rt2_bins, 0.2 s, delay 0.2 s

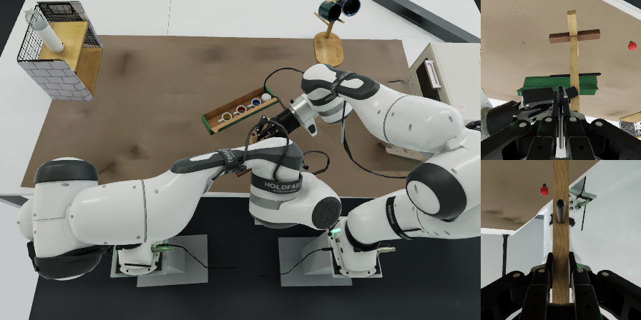R 244 -23 190, -45 79 -41, -87 -49 1, 19. L 146 -81 261, 63 19 -76, -36 93 -6, 7. Camera -203 21 1079, 40 0 -92, 1 -100 0

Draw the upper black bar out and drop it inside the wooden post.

0 128 128 128 128 128 128 254 137 133 136 137 100 124 255
